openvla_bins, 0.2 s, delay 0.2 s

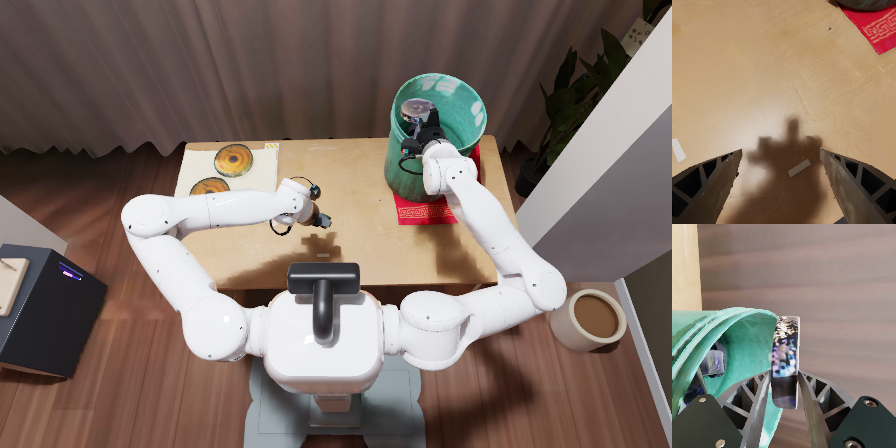R 224 -272 1064, -8 -67 73, -4 -73 -68, 21. L -62 -12 1237, 22 16 96, 87 41 -27, 62. Camera 1238, -2 -47 -88

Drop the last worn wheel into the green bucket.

139 123 133 126 130 132 147 128 128 128 128 128 128 197
